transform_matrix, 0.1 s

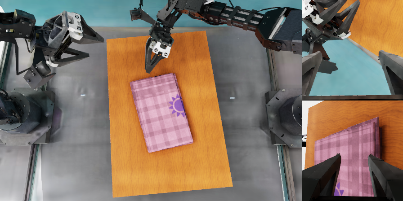R 132 36 150, -75 42 -52, 61 13 -78, 31. L 128 177 286, 14 -70 -70, -18 68 -71, 69. Camera -159 15 811, 27 2 -96, 1 -100 -2
right matrix: 0.258 0.615 -0.746 0.132 0.900 0.127 0.416 0.036 0.350 -0.778 -0.521 0.150; gripper: 0.031
left matrix: -0.975 -0.176 0.138 0.128 -0.222 0.680 -0.699 0.177 0.030 -0.711 -0.702 0.286; gripper: 0.069

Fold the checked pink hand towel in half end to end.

right matrix: 0.245 0.628 -0.739 0.136 0.895 0.147 0.421 0.010 0.373 -0.765 -0.526 0.206; gripper: 0.032
left matrix: -0.974 -0.177 0.138 0.128 -0.222 0.680 -0.699 0.177 0.030 -0.712 -0.702 0.286; gripper: 0.070
